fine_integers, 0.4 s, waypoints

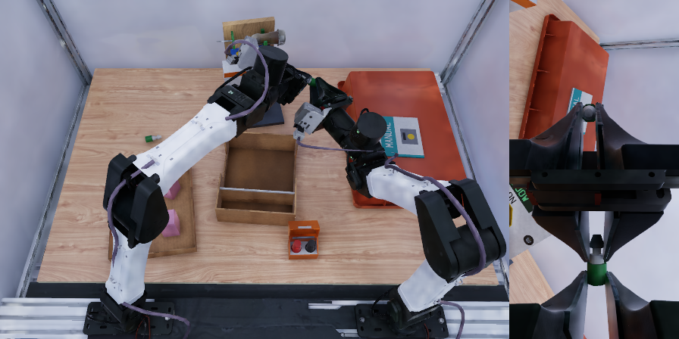R 461 -116 270, 79 59 17, 17 -47 87, 17. L 473 -85 285, 83 -40 -38, 17 -48 86, 12. Camera -164 10 947, 51 2 -86, 1 -100 -1
46138,-11617,26976,11980,13937,21303,1715,47270,-8539,28461,19473,7717,9496,1226

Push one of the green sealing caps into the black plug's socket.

45974,-11539,27104,11846,13964,21407,0,47270,-8539,28461,19497,7644,9528,3140
